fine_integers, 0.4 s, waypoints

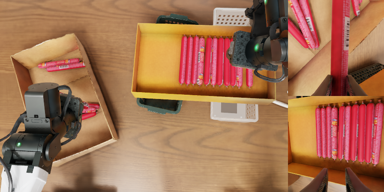R 379 -149 252, 28 31 -91, -5 -94 -34, 21. L 276 237 170, 50 -4 -86, 84 -20 50, 17. Camera 144 -3 875, 21 9 -97, 2 -100 -9
37926,-14943,25200,-27725,1452,-3902,2074,27606,23738,17031,21243,17128,5366,1655

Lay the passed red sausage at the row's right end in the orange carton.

38182,-7447,26535,-25481,1662,-3352,1960,30671,16310,21037,22597,9835,4866,908
